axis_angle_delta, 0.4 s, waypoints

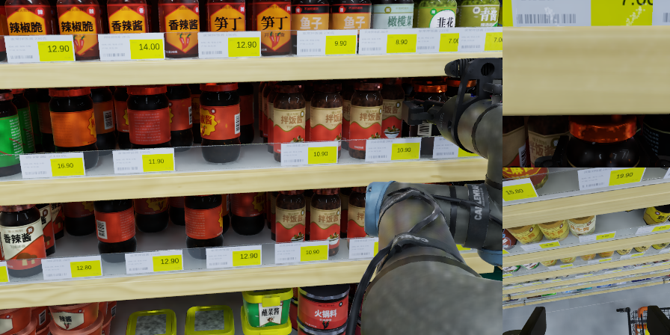R 371 -458 -124, 49 1 -87, -1 -100 -2, 88. L 493 242 85, 99 11 2, 11 -99 0, 59. Camera -376 527 236, 96 2 -29, 2 -100 -1

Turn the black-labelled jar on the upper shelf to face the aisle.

left position: -0.1 0.0 0.2; rotation: 0.00 0.00 1.00 18.2; gripper: 4.6
